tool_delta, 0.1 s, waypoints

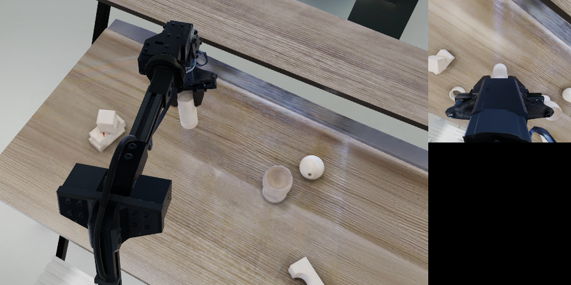R -46 681 455, 1 100 5, 100 -2 7, 30. Camera 810, 0 88 48, 100 0 0

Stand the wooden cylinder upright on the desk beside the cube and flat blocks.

R536456502501498490489
